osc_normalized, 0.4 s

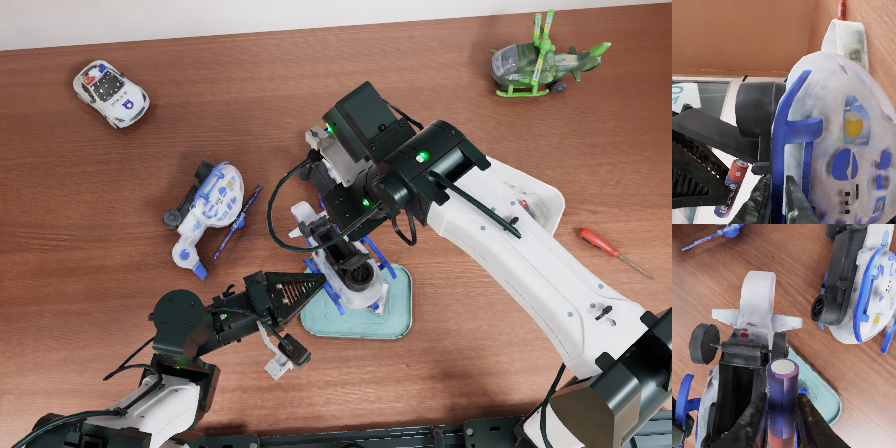R 308 2 216, 17 30 -94, 60 -79 -14, 13. L 222 50 169, 35 -94 -6, -4 4 -100, 5. Camera 54 33 900, 32 -2 -95, -6 -100 0

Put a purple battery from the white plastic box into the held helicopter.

[-0.095, 0.089, -0.026, -0.004, -0.001, -0.025, 0.82, 0.000, 0.000, 0.000, 0.000, 0.000, 0.000, 1.00]
